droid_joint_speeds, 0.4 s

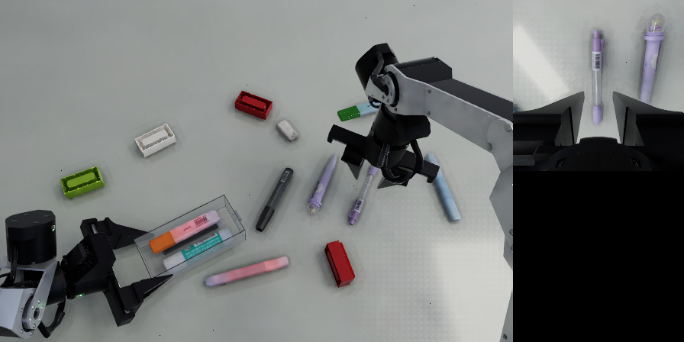R joints 10 119 84 -54 0 40, 382 -226 45, 1 1 -100, 50 87 1, 34. L joints -7 107 22 36 46 39, 278 124 24, 35 -77 -52, 91 41 1, 72. Camera 31 -16 719, 49 -3 -87, -7 -100 0

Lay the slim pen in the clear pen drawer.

[0.00, -0.01, -0.01, 0.01, 0.00, 0.00, 0.60, 0.00, 0.00, 0.00, 0.00, 0.00, 0.00, 0.29]
